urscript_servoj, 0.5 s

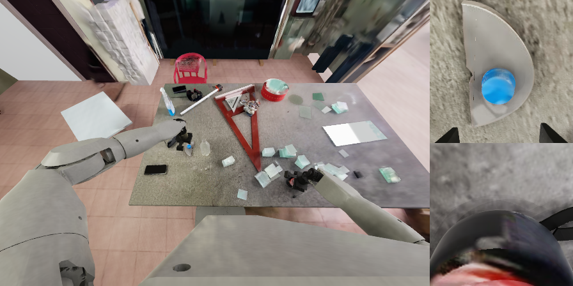R joints 20 -57 17 92 17 -31 52, 311 -489 23, -1 -1 -100, 91 -41 0, 72. L joints 58 45 -93 -75 -61 -50 38, 585 268 102, 0 0 -100, 13 99 0, 49. Torso joints -135. Base. Camera 161 61 884, 47 0 -88, 0 -100 0
servoj([0.3482, -1.0008, 0.2937, 1.6007, 0.3047, -0.5338, 0.8992]) # right
rq_move(52) # right
servoj([1.0171, 0.7861, -1.6253, -1.3059, -1.0686, -0.8675, 0.6674]) # left
rq_move(116) # left
set_torso([-0.135])
set_base([0.000, 0.000, 0.0000])

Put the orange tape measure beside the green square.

servoj([0.3560, -1.0041, 0.2913, 1.6268, 0.3016, -0.5406, 0.8930]) # right
rq_move(90) # right
rq_move(113) # left
set_base([0.000, 0.000, 0.0002])
